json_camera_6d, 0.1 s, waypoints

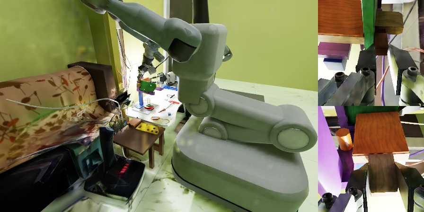R -69 -192 1134, -88 22 -41, 0 -88 -47, 26. L -132 -184 1028, -39 61 69, -53 47 -71, 13. Camera 567, -1 -89 -46
{"right": {"position": [-0.069, -0.192, 1.134], "rotation": [0.467, 0.418, -0.779, 0.002, -0.881, -0.472], "gripper": 0.026}, "left": {"position": [-0.132, -0.184, 1.028], "rotation": [0.751, 0.645, -0.142, -0.534, 0.466, -0.705], "gripper": 0.013}}

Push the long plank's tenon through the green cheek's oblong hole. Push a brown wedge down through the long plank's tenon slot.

{"right": {"position": [-0.064, -0.192, 1.133], "rotation": [0.477, 0.419, -0.773, 0.010, -0.882, -0.472], "gripper": 0.039}, "left": {"position": [-0.131, -0.187, 1.025], "rotation": [0.752, 0.641, -0.156, -0.542, 0.464, -0.701], "gripper": 0.027}}
